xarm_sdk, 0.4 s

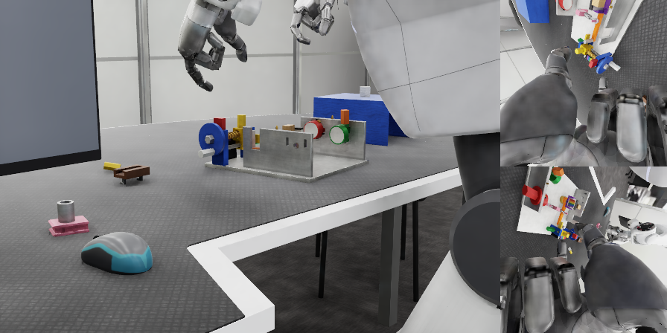R 460 -213 266, -51 41 -76, -86 -15 49, 29, tips -52 -77 196, -49 -114 196, -28 -79 94, -8 -80 88, 11 -86 81. L 399 129 199, -4 -70 -71, 44 63 -64, 68, tips -58 61 193, -58 142 194, -26 85 90, -5 87 85, 13 92 75. Camera -397 926 251, 67 -72 -20, -73 -68 0
right.set_servo_cartesian([459.7, -212.8, 266.1, 146.9, 25.4, -95.5])
right.set_gripper_position(260)
right.move_thumb(-52.1, -77.3, 196.0)
right.move_index(-49.1, -114.4, 195.9)
right.move_middle(-28.1, -78.8, 94.2)
right.move_ring(-7.5, -80.3, 88.3)
right.move_little(11.3, -86.3, 80.9)
left.set_servo_cartesian([399.5, 128.8, 198.7, -138.0, 16.5, 159.4])
left.set_gripper_position(599)
left.move_thumb(-58.0, 60.6, 193.1)
left.move_index(-58.0, 142.3, 193.8)
left.move_middle(-26.5, 84.6, 90.3)
left.move_ring(-5.0, 87.1, 84.7)
left.move_little(12.7, 92.3, 75.1)

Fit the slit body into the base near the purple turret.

right.set_servo_cartesian([459.7, -212.6, 266.3, 146.8, 25.4, -95.5])
right.set_gripper_position(271)
right.move_thumb(-51.9, -77.8, 195.8)
right.move_index(-49.0, -114.2, 195.8)
right.move_middle(-28.1, -78.7, 94.4)
left.set_servo_cartesian([414.6, 146.6, 192.9, -145.3, 18.5, 148.7])
left.set_gripper_position(623)
left.move_thumb(-58.0, 60.7, 193.2)
left.move_index(-57.9, 142.0, 193.9)
